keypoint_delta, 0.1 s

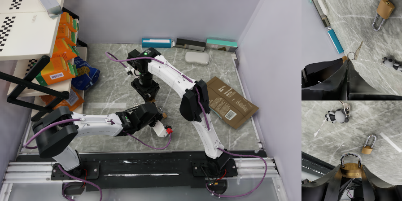R 27 819 505, -4 100 -4, 74 6 67, 37. L 50 819 466, 55 56 61, -42 82 -37, 1. Camera 943, 4 86 52, 100 -4 0

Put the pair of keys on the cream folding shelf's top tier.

R519504516486487486430493436 L488522489526455516517459509
